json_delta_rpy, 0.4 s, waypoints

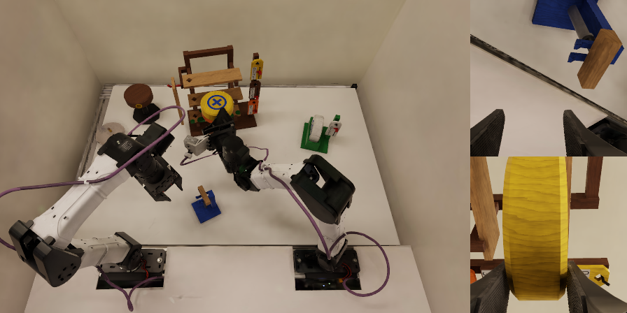R 411 29 239, 91 41 0, 0 -1 100, 34. L 157 164 209, 15 -10 -98, 68 -71 18, 39. Camera -166 -8 964, 50 -1 -86, 0 -100 1

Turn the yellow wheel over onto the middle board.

{"right": {"position": {"x": 3.1, "y": -2.1, "z": -20.3}, "rotation": {"roll": -2.2, "pitch": 1.8, "yaw": -1.4}, "grip": 0.00}, "left": {"position": {"x": 0.4, "y": 0.5, "z": 0.1}, "rotation": {"roll": 0.0, "pitch": 0.1, "yaw": -0.1}}}
